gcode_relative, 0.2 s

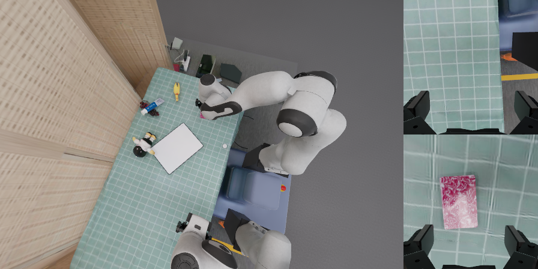R 502 -385 100, -1 -1 -100, -99 -13 1, 72. L 322 247 296, -3 -1 -100, -100 2 3, 85. Camera 368 44 1076, 10 -25 -96, -93 -36 0

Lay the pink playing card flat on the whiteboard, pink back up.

T1 G91 G1 X3.6 Y-2.9 Z-12.0 A0.4 B0.3 C0.3 S71.6
